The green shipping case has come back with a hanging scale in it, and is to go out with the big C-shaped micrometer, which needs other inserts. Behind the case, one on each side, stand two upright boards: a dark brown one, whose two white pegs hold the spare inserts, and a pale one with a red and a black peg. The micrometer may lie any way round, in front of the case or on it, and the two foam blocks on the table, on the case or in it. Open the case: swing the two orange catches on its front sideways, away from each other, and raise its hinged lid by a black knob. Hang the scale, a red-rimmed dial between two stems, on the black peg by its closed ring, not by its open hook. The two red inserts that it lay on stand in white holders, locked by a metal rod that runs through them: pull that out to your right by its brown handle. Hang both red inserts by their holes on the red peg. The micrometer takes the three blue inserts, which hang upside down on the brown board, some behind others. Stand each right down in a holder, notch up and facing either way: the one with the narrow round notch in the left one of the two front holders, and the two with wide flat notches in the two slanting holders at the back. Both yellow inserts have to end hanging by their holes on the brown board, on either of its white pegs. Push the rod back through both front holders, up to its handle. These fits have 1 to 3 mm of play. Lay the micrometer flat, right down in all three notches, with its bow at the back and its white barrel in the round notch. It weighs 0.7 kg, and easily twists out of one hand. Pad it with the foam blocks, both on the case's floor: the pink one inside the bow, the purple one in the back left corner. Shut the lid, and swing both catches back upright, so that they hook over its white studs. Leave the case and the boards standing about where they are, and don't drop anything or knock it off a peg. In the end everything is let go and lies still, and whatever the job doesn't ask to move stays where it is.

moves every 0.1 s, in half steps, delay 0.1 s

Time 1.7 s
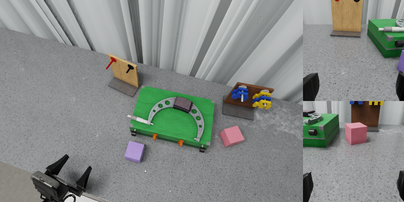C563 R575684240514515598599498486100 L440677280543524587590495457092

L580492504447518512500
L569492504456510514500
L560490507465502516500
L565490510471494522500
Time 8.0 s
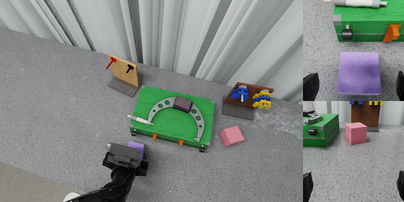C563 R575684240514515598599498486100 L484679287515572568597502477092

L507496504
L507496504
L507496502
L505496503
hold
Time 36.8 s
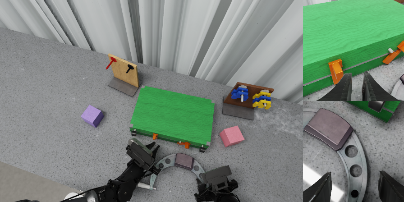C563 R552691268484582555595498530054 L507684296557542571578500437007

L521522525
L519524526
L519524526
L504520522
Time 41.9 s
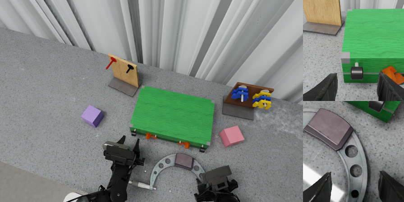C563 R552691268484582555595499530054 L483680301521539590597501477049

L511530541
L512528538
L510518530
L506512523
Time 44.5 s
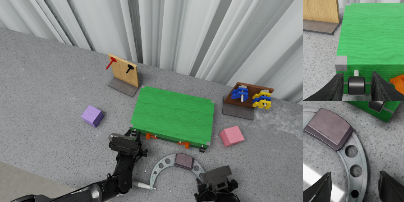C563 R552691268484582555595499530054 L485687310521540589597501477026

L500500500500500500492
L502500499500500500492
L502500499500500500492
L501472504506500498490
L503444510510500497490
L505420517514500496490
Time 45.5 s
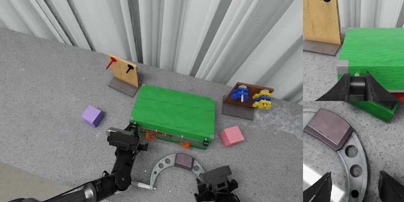C563 R552691268484582555595499530054 L486673314521531593597501477018

L512420546515500496490
L513424550514502496490
L514428554514502496490
L516432560512502497490
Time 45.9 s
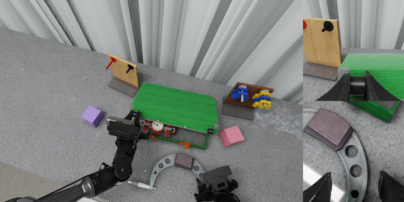C563 R552691268484582555595499530054 L488660321522523595597501478018

L517434564512502497490
L518440568512502497490
L519444570512502497490
L519450572511502495490
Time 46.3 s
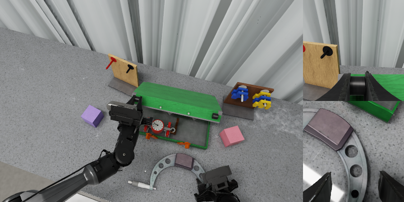C563 R552691268484582555595499530054 L490650331522517596597501478018

L520454573511502495490
L521460577511502495490
L521462579511502495490
L521468579511502495490
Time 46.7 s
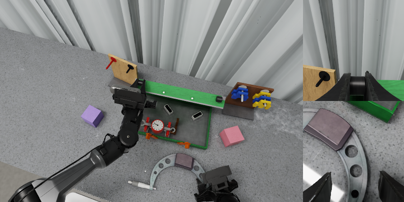C563 R552691268484582555595499530054 L493643344522510597598501478018

L521474579511504495490
L524480581511504495490
L524484581511504495490
L521488573509504495490
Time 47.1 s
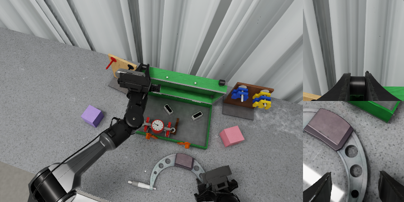C563 R552691268484582555595499530054 L497639357521503598598501479018

L519492565509504495490
L515494550507504496490
L512494536505504497490
L509494518
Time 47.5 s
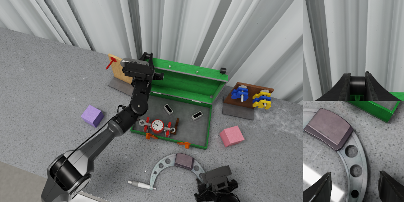C563 R552691268484582555595499530054 L499639369521497598598501479018

L505494505
L504492499
L503492497
L503492497
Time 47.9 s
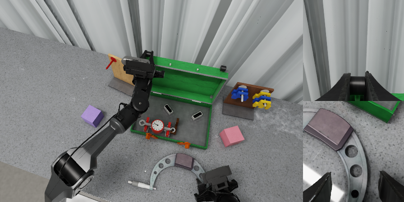C563 R552691268484582555595499530054 L500640371521496598598501479018

L503492497
L503492497
L503494497
L503494497
L503494497
L503494497
L501494498
L501494496
L501496496
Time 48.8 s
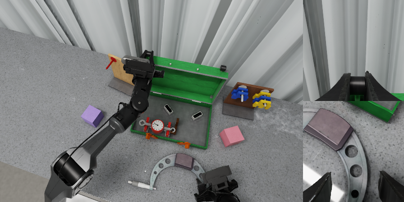C563 R552691268484582555595499530054 L500640371522497597598501478018

L501496496
L501496498
L501496498
L501496498
L501496498
L501496498
L501496498
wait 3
L500498500500500500533
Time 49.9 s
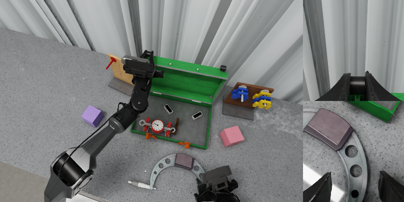C563 R552691268484582555595499530054 L500640371522497597597501478018

L500498500500500500533
L498498501501500502522
hold
hold
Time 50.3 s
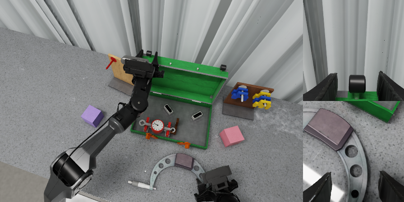C563 R552691268484582555595499530054 L500640370523497597597499477048

hold
hold
R465482538502492501514
R429466577507486502514
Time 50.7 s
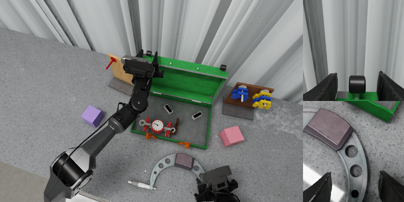C563 R552691269484582555595499531058 L500639370523497597597500477048

R402450607509480504507
R394444615512480505500
R394442615514478505500 L496496478
R395440611512478505500 L491492459
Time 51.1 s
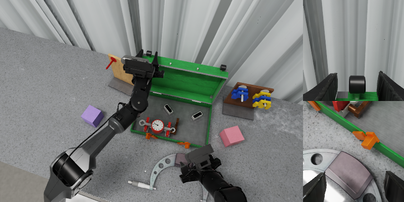C563 R537686286476580556591499541068 L500639370523498597597500477048

R394440607512478505500 L485488452
R393436603512478505500 L487482450
R409450584512480505500 L486486462501496496500
R424462566510484506500 L486492473501496496500
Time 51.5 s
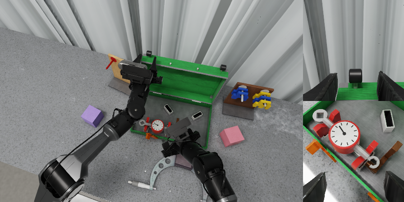C563 R520682306469577555586499550068 L499637363525498597597502475048

R452476536509490504500 L488500487501494496500
R469480516507494504500 L493504496501494498500
R482468503509496504500 L494506502
R488450501512498505500 L494506502
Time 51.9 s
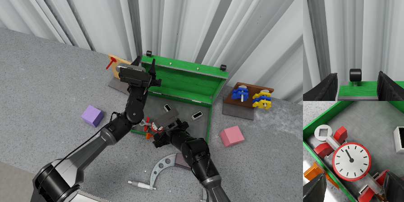C563 R513687314466578552584500554068 L498636360524497597597501476048

R487440499514498507500 L494506502
R489436499514498507500 L494506502
R489438497514498507500 L495504503
R489438497514498507500 L499504502
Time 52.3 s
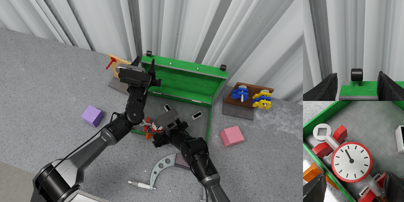C563 R513688314466578552584500555068 L497636360523497597597500477048

R491444498512498505500 L501506502
R495460497509500504500 L502506501
R498480499 L502506501
R499496498 L502506501
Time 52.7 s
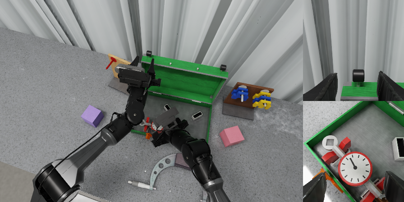C563 R512680314464574556583499555068 L497636360522496597598500478048

R502504499 L502506501
R502506499 L501506502
R502506499 L501504502
R502506499
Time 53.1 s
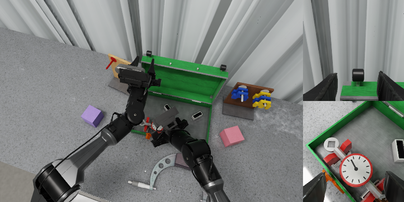C563 R511680314464574557583499555068 L497636360522496597598500478048

R502504499
hold
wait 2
R496516507
R491530515
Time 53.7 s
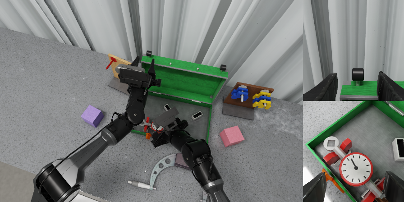C563 R511680314464574557584499555068 L497636360522497597598500478048

R489542520
R487552520
R486550518
R486544516
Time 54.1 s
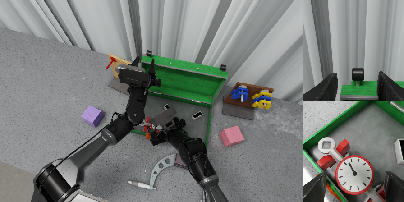C563 R510686317464574557584499554068 L497636360522497597598500478048

R489532513
R490524509
R493514504
R494508502
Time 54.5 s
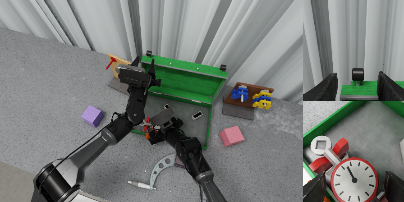C563 R509691319464574557584499554068 L497636360522497597598500478048

R496506501
R496504499
R498504499
R498504499
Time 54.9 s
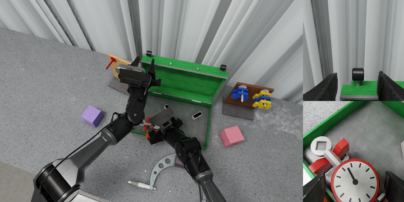C563 R509691319464574557584499554068 L497636360522497597598500478048

hold
hold
hold
R500502500499498498472 L486508479506504498525
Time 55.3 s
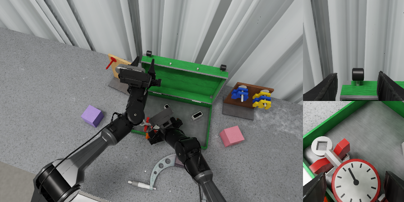C563 R508691319464574557584499555068 L497636360522497597598500478048

R500502500499500498472 L468518459512508497525
R500500500500500500485 L455516440516514492512
R500498500500500500490 L449502431522518488500
R500498500500500500489 L440492421521524484500
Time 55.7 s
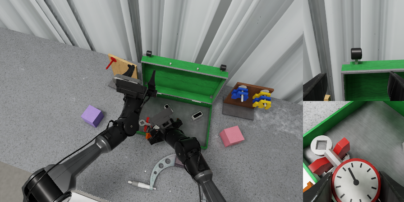C563 R508692319464574557583499555052 L495643354528496596596503472073

R500498500500500500489 L436490414519528478500
R499474498 L435490397514534476500
R499450498 L436488385511538472500
R498428494499500502490 L443488372507540471500
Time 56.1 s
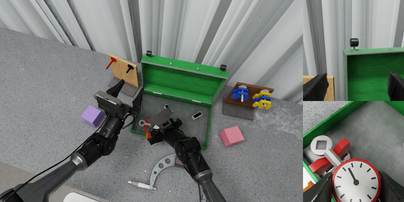C563 R508691319464575556583499555052 L484646336546490588588499453073

R497414490500500506490 L450488366504540470500
R486398456493504527490 L460488364504540470500
R474384426483506546490 L468488364502538470500
R464376402475508562490 L478488363503538472500
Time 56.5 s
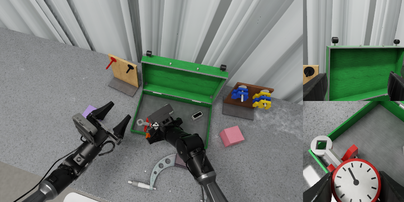C563 R506681315459575552583507555052 L476645312564484575575493434073

R461380390471508570490 L482490364502538475500
R459388387468508573490 L491490366502540475500
R456394388466508573490 L498492366500542477500
R453396386466508575490 L509490369500546477500
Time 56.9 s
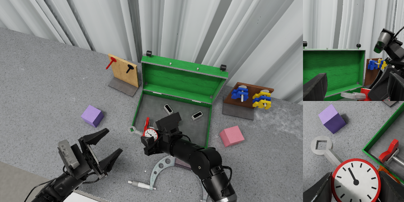C563 R499662297437563545577542548052 L473644287578476558558493419073

R453396386464508576490 L516488372499550480500
R456402396465506571490 L526486410495540483500
R457410408468506566490 L533486452490528484500
R463430431473504553490 L533488493486514485500
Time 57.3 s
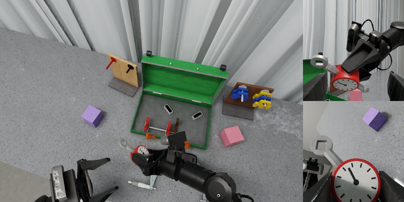C563 R493646279419543540557574535052 L476641264589468534535499406073

R470448448476502544490 L529490525482502488500
R478472473482502527490 L521498540479496491500
R486488487486500518490 L513504542478494494500
R489496497489498511490 L510508539478494494500
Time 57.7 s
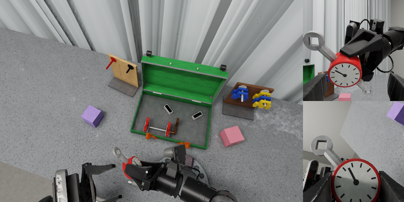C563 R489638271413531540543585529052 L479638261589465528530500405073

R489500499490498509490 L510508537480496493500
R489500499490498509490 L509508535480496493500
R489500499490498509490 L509508533480498493500
R492502500491498506490 L507504527484498494500
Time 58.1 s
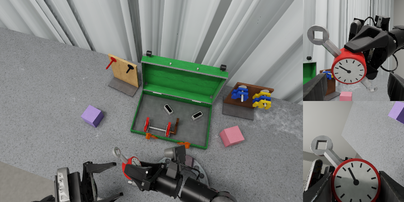C563 R489637270413529540542587527052 L479639262589466531531497405073

R494506500493498504490 L505500517490498492500
R496508499 L501496510494500493500
R498506499 L499496504
R498504499
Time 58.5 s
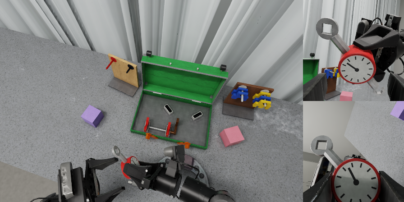C563 R488637271412528539539589525052 L480639265588466533532490406073

R499504496
R499502496
hold
hold
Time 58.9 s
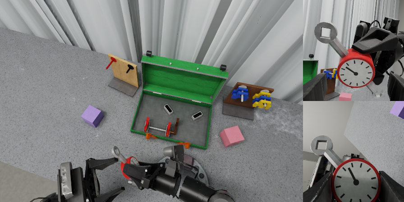C563 R488638270412529538539589524052 L480639265588465533531490406073

hold
L516496506
L535490514498500501500
L542484518
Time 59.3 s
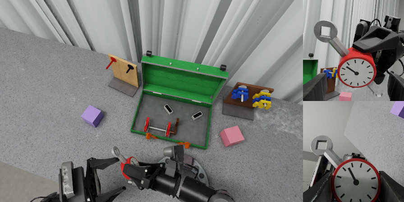C563 R488638270412529538539589524052 L481639265588466533531490406073

L538482519
L529488515499498498500
L523490510
L511492503
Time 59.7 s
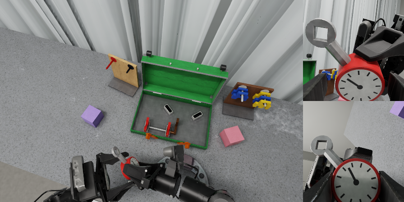C563 R488638270412529538539589524052 L488638269588467534531488406073

L504490499
L498488494
L498488494
L498488492
L498488492
L498490492
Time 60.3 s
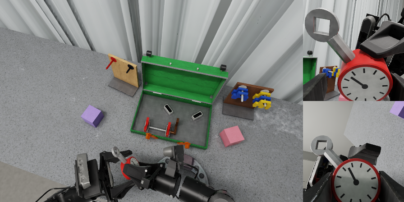C563 R488638270412529538539589524052 L490638270588468534532488406073

L497490495
L497492497
L497494497
L497496497
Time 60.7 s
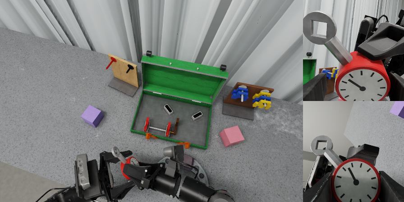C563 R488638270412529538539589524052 L490638270588467534532488406073

L498496499
hold
hold
hold
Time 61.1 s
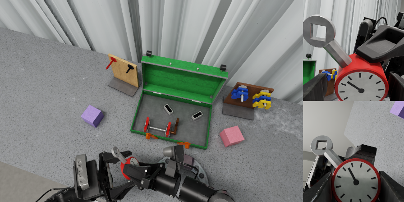C563 R488638270412529538539589524052 L489637270588466533531489406073

hold
L499500498
L498498494
L498498494
L501500496500498500500
L502504499
L501506504
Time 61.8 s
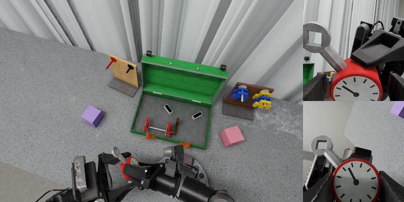C563 R488638270412529538539589524052 L489635268588464533531489405073

L501508504
L503508503
L503510503
L501508502
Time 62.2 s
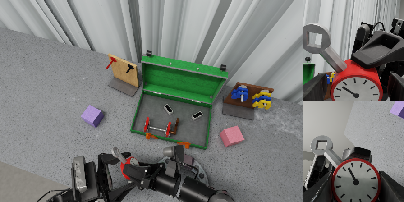C563 R488638270412529538539589524052 L489635268587464533531489406073

L501506502
L502504501
L500502500
hold
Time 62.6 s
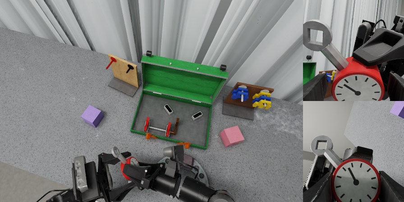C563 R488638270412529538539589524052 L489636269587465534532489406073

hold
L500502500500500500466
L500502500500500500466
L500500500500500500481
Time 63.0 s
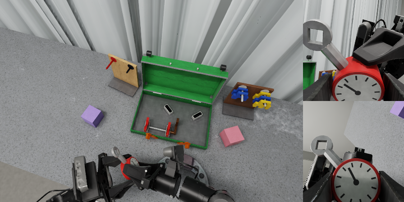C563 R488638270412529538539589524052 L489636269587465534532489406055

L500502500500500500489
L500500500500500500489
L500500500500500500489
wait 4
R501500502500500500517
R501500502500500500517
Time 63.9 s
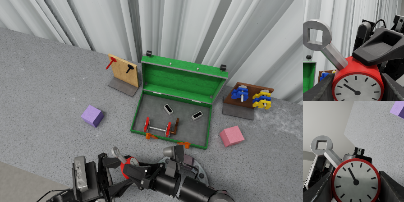C563 R488638270412529538539589524054 L489636269588465534532489406051

R500500500500500500512
hold
hold
hold
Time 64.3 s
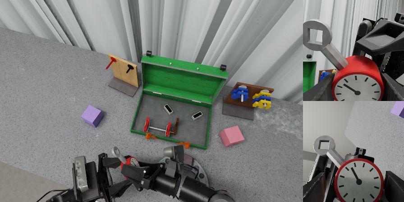C563 R488637270412528538539589524068 L489637269588466534532489406051

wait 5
R527494491 L492518541505488511490
R555486479 L482536581508476523490
R578504498502508485500 L476556618511466532490
R586522519502516470500 L476566635510464539490
R580560561502530452500 L473564640510462539490
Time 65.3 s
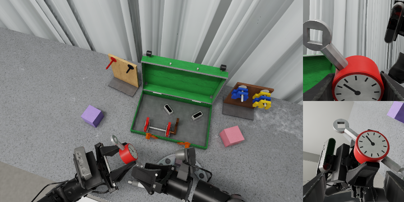C563 R496636269414531540543587525068 L486643282586476545546498411051

R575584594501540440500 L471560640514460538490
R569592612502544437500 L467556641516460537490
R567594621506546436500 L466556644517458539490
R565586619508546438484 L462554647516456537490
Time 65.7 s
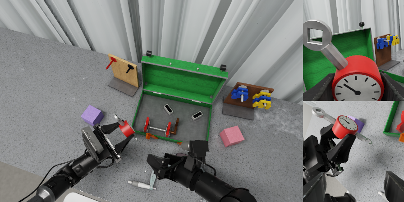C563 R508648280436556552572568515068 L482656305578492562562516423051

R565574619513544441484 L459554648516454537490
R567564621517544440492 L457552648516454537490
R568558623522542436500 L456548646519454539490
R571560628523542432500 L459540643520456538490
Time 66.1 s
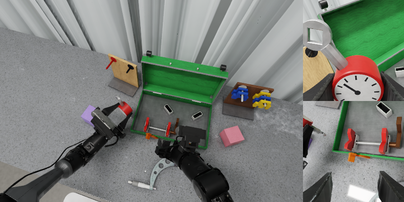C563 R517665296471574561592539496053 L477669330562505578572537441051

R576562631524540427500 L461534643520458536490
R567550611521532439500 L476510618517468526490
R555534589520520451500 L489488592515478517490
R539510560520510468500 L501466560514490505490
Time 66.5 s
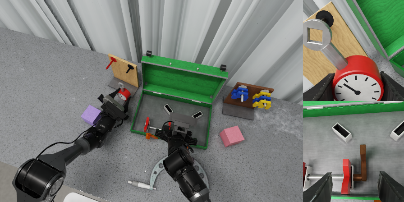C563 R526681313509576565597508477053 L473682353543512589572555458051

R528492544519502478500 L509452541512496499490
R521472532521498484500 L508446521512500497490
R517460526519496487500 L504442507512500497490
R516456523519496487500 L502444499512502497490
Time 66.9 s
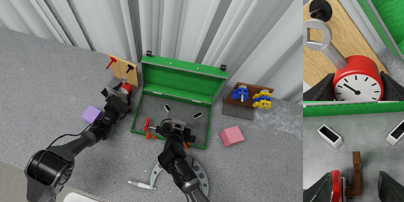C563 R528688316517575564596502473053 L474684360540513591572557460051

R518458520517496487500 L499444498513502494490
R518456520517496487500 L499442496513502494490
R518456520519494487500 L501442496513502494490
R517460518517494487500 L499446496511502495490
